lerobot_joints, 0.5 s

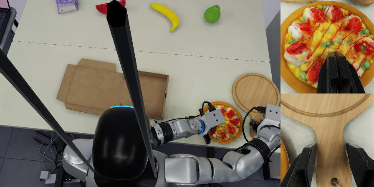R joints -17 -64 -17 50 18 39 48, 227 -465 14, 55 -10 -83, -20 -98 -2, 40. L joints -81 -48 -8 83 4 26 -1, 203 -300 29, 28 -72 -63, -93 -38 1, 0. Camera -83 -38 927, 40 3 -91, 7 -100 0
{"right_j1.pos": -17.4, "right_j2.pos": -63.5, "right_j3.pos": -17.1, "right_j4.pos": 50.1, "right_j5.pos": 18.4, "right_j6.pos": 39.0, "right_j7.pos": 47.8, "right_grip.pos": 49, "left_j1.pos": -81.2, "left_j2.pos": -48.4, "left_j3.pos": -7.9, "left_j4.pos": 83.3, "left_j5.pos": 3.7, "left_j6.pos": 26.4, "left_j7.pos": -1.0, "left_grip.pos": 0}

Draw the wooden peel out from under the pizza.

{"right_j1.pos": -23.3, "right_j2.pos": -63.1, "right_j3.pos": -14.8, "right_j4.pos": 54.9, "right_j5.pos": 16.4, "right_j6.pos": 39.2, "right_j7.pos": 46.1, "right_grip.pos": 0, "left_j1.pos": -81.0, "left_j2.pos": -48.2, "left_j3.pos": -7.9, "left_j4.pos": 82.7, "left_j5.pos": 3.9, "left_j6.pos": 26.7, "left_j7.pos": -1.1, "left_grip.pos": 0}
